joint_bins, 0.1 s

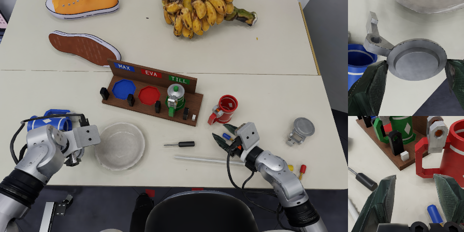R joints 0 -43 2 -30 42 32 18, 287 -118 64, 73 59 -35, 60 -79 -9, 43. L joints -68 98 -69 -16 -18 41 -63, 247 299 77, 14 7 -99, -94 -31 -15, 59. Camera 79 30 678, 39 -2 -92, -5 -100 0

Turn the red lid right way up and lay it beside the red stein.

129 130 126 129 135 129 130 137 123 121 131 134 126 127 124 56
